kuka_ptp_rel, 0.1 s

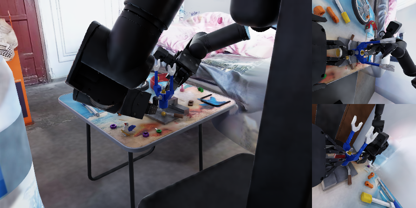R joints -31 -20 54 -53 -28 26 79, 351 -27 80, -40 84 -36, 70 3 -72, 16. L joints -6 36 -42 -76 10 -10 -53, 339 76 49, 3 -87 -49, -100 -5 2, 32. Camera -349 657 461, 69 -61 -40, -66 -75 0

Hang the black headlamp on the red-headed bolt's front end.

R: GRIP(0.0)
L: PTP_REL {A1 -0.10, A2 -0.17, A3 -0.08, A4 0.03, A5 -0.07, A6 0.11, A7 0.06}
L: GRIP(0.0)
